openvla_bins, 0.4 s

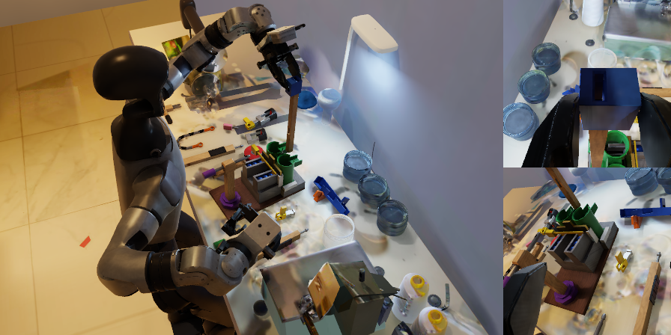R 22 103 963, 39 -44 81, 74 68 1, 72. L 92 -193 1118, 45 88 -12, -86 39 -34, 29. Camera 1028, 0 -67 -75

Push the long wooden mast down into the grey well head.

128 128 128 128 128 128 225 128 141 142 128 128 128 0
